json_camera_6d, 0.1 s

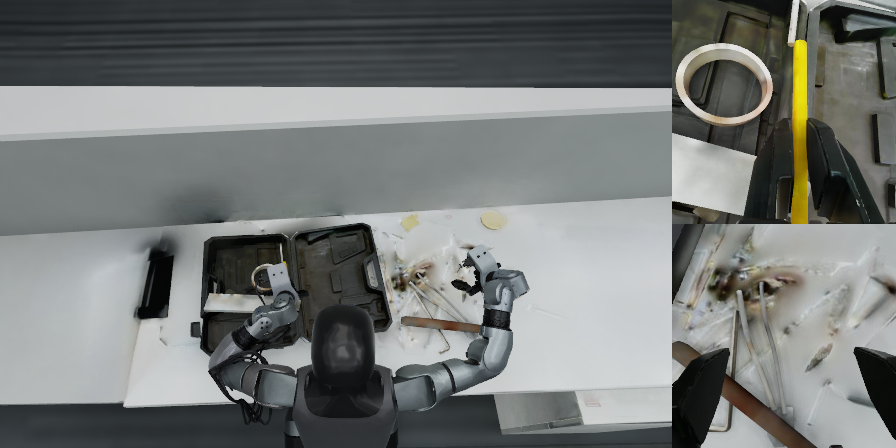R 358 144 1060, -31 2 95, 88 -38 29, 82. L -137 164 1098, -7 -28 96, 97 -26 -1, 9. Camera 1144, 2 -51 -86
{"right": {"position": [0.358, 0.144, 1.060], "rotation": [-0.366, -0.926, -0.095, 0.878, -0.378, 0.294], "gripper": 0.082}, "left": {"position": [-0.137, 0.164, 1.098], "rotation": [-0.252, -0.924, -0.289, 0.965, -0.261, -0.006], "gripper": 0.009}}

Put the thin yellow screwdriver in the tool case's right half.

{"right": {"position": [0.358, 0.144, 1.060], "rotation": [-0.367, -0.926, -0.095, 0.878, -0.378, 0.294], "gripper": 0.082}, "left": {"position": [-0.105, 0.157, 1.111], "rotation": [-0.240, -0.935, -0.262, 0.971, -0.237, -0.042], "gripper": 0.000}}
